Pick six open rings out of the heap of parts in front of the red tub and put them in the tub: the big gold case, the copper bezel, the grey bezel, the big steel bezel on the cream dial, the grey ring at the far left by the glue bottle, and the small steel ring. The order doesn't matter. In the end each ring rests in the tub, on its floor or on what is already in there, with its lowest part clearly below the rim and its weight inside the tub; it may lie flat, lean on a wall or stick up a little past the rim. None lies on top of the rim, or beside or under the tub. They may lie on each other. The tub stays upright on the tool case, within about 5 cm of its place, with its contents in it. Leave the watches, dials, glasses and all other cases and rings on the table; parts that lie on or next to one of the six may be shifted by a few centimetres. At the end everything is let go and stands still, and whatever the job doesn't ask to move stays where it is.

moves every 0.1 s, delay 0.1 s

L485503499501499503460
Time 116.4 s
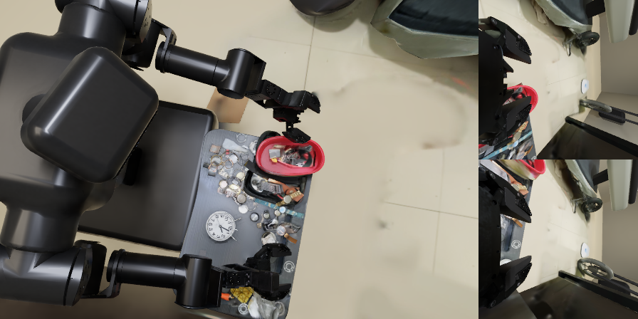C582 R544775200582558498497500400082e412710214 L564775311576558472465500406083e437710349

L470506497502499506460
L468507496502499507460e486495514
L467507496502499508460e490495517
L465506496503499510464
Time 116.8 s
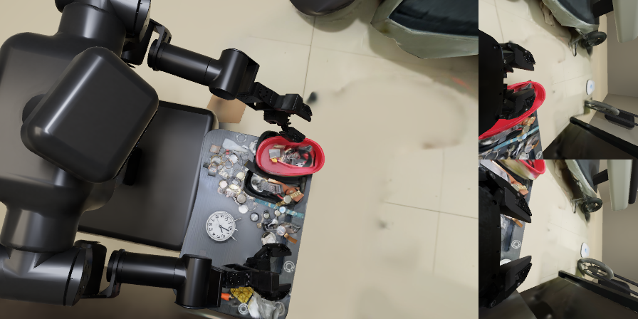C582 R544775200582558498497500400082e412710214 L555777310572565475467500405045e432709351

L461507494503499511474
L474504495501499507485e495497507
L474504496502499508494e498497508
L468506498504499511500
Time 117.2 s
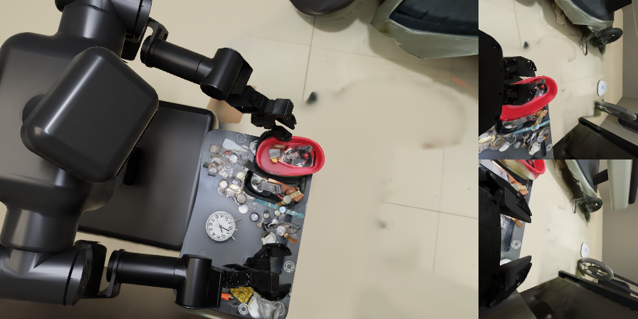C582 R544775200582558498497500400082e412710214 L542779309563574479469499405016e429708353

L466505494503499512500
L466506494503498513500
L465506496503497513500e500502492
L471503496502498511500e502501496
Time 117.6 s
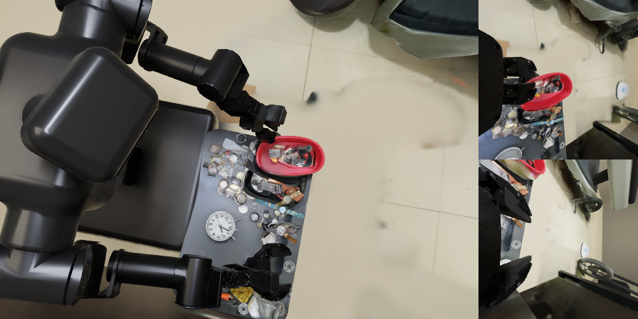C582 R544775200582558498497500400082e412710214 L528782307549586484472499404015e428708350

L472504497503499511500
L469505497504498513500
L471505494503498511500
L473506495503497510500e502502487
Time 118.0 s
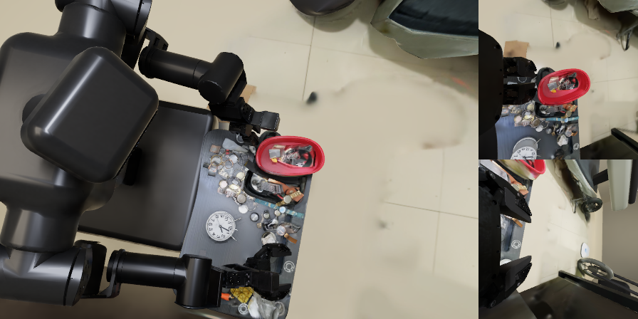C582 R544775200582558498497500400082e412710214 L515785306534594490474499403015e428709345

L469509497503497512500e502502486
L469510497503498513500
L470511496503498511500
L470513495502498510500e501500497
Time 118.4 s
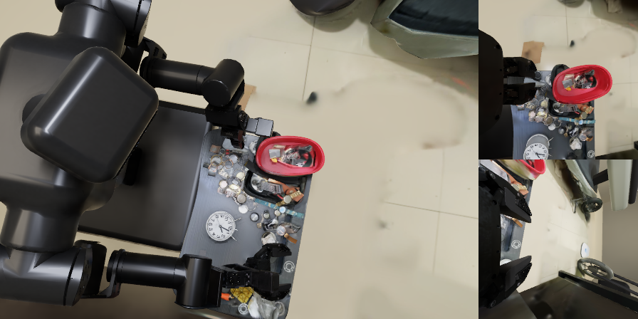C582 R544775200582558498497500400082e412710214 L502788305519598495478500402015e428710338

L470514497502498510500
L476512499502498508500
L482510498501499505500
L486508498501499504500
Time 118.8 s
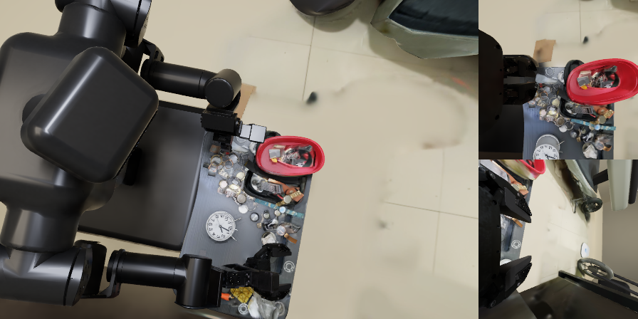C582 R544775200582558498497500400082e412710214 L492793304507600498480500402015e428710337

L486507499501500503500
L489506498500500502500e501500511
L490505498500500502500e502500514
L491505500
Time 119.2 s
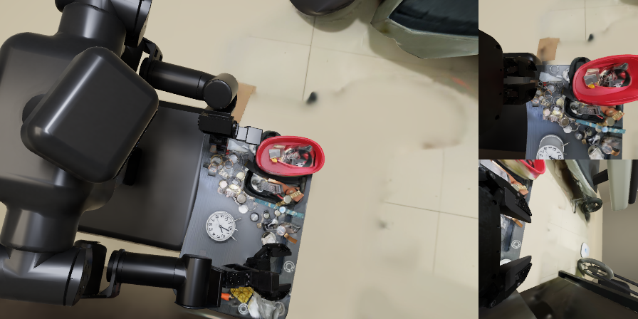C582 R544775200582558498497500400082e412710214 L487796303503600499481500402015e427709339

L492505499501500502500
L492505499
L492504499501500502500e505500513
L495502499e507499518
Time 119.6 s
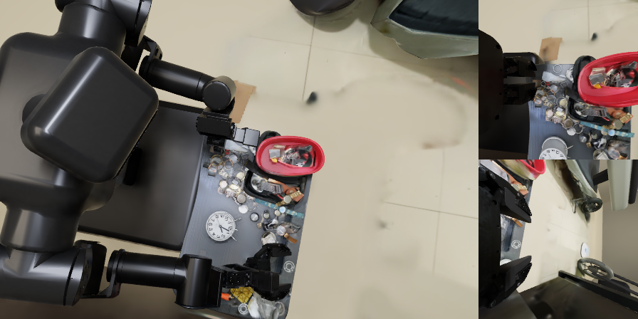C582 R544775200582558498497500400082e412710214 L484797303501600500481500402015e428709341

L498502501
hold
hold
hold
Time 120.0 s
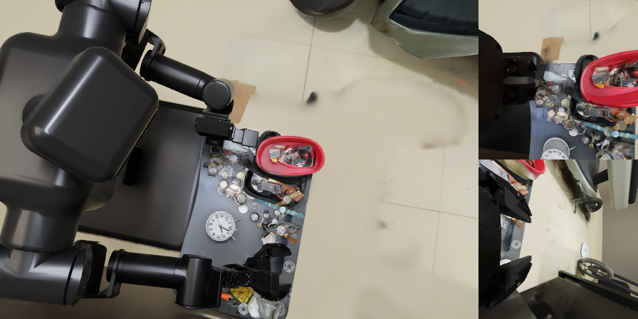C582 R544775200582558498497500400082e412710214 L483798303500600501481501402015e430709345

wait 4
L512505508
L523510517
L522508517
L522508516e526498523
L521510514e529496526
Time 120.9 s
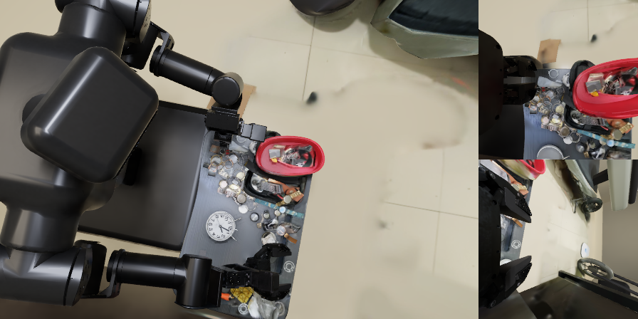C582 R544775200582558498497500400082e412710214 L490801307500600500481500402015e436709349

L523510519
L517507512500500500500
L510504506
L507506504e512497510
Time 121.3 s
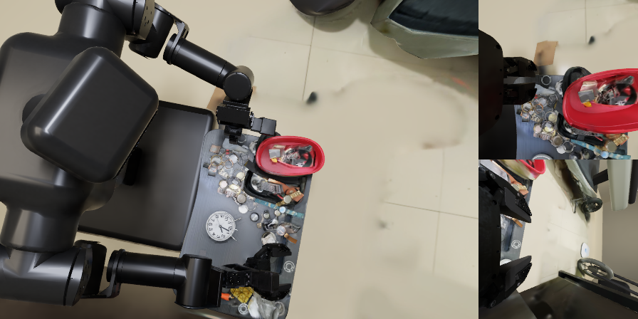C582 R544775200582558498497500400082e412710214 L497804313500600500481500402015e445708356

L505509503e512496510
L505510505
L503508503
L503506502
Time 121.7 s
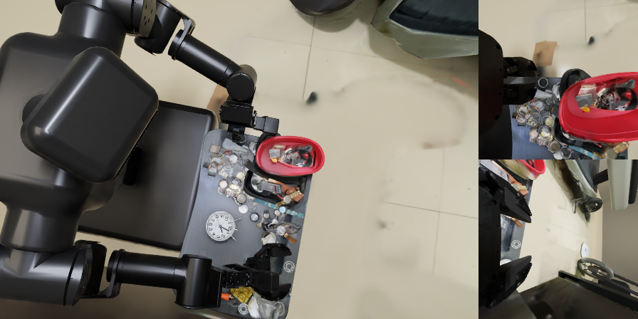C582 R544775200582558498497500400082e412710214 L499807314500600500481500402015e448707358

L504506503
L504506502
L504506503
L502504502
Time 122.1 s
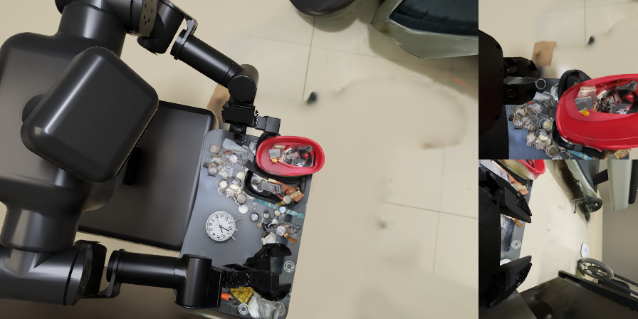C582 R544775200582558498497500400082e412710214 L501810315500600500481500402015e450707358

L501502501
hold
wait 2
L502502499
L503505499
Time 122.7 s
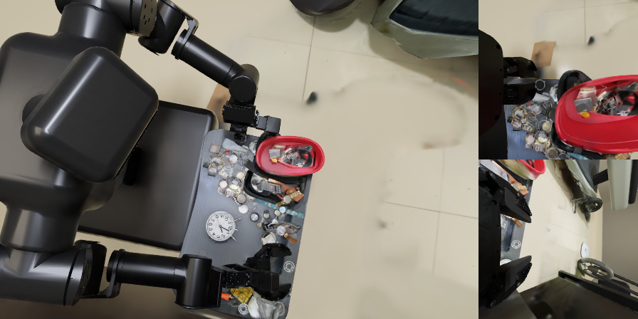C582 R544775200582558498497500400082e412710214 L501811315500600500481500402015e451707358

L503504499
L502504499
L503505498
L503504498
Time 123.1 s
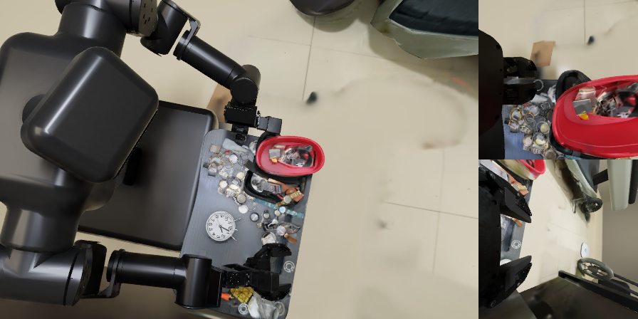C582 R544775200582558498497500400082e412710214 L502813315500600500481500402015e452707357

L502505499
L502506499
L501507499
L501507499
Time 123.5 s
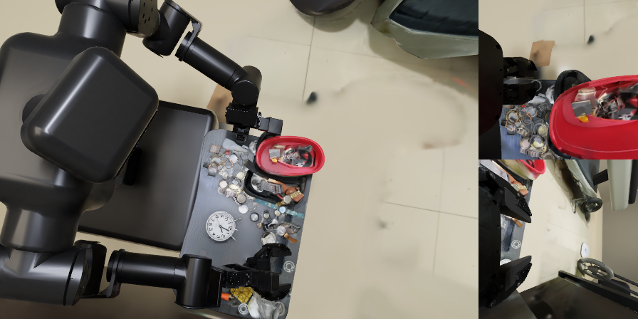C582 R544775200582558498497500400082e412710214 L503815315500600500481500402015e454707356

L500505499
L499503499
L500502499
L500502499
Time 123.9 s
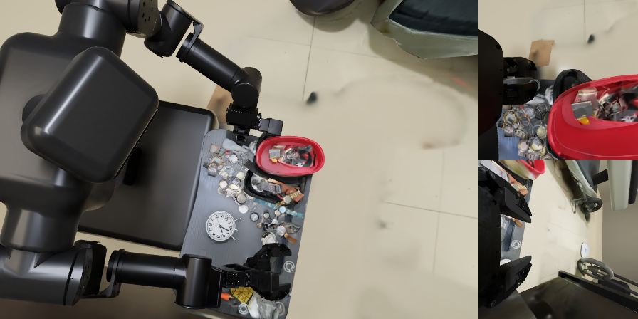C582 R544775200582558498497500400082e412710214 L503817315500600500481500402015e455707356

L500502499
L500502499
L500502499
L500502499
